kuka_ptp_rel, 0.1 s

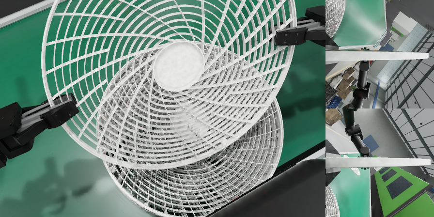R joints 73 -82 -48 -108 -98 8 70, 346 -294 348, 21 97 9, 80 -12 -59, 14. L joints -42 63 -51 -103 90 27 -57, 401 110 350, -7 -99 7, -80 10 59, 14. Camera 167 50 836, 30 -16 -94, -47 -88 0

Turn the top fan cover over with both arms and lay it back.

R: PTP_REL {A1 0.52, A2 -0.46, A3 0.53, A4 0.69, A5 -3.95, A6 3.94, A7 -1.45}
R: GRIP(0.0)
L: PTP_REL {A1 1.39, A2 0.66, A3 -0.28, A4 -0.34, A5 5.70, A6 1.93, A7 4.06}
L: GRIP(0.0)
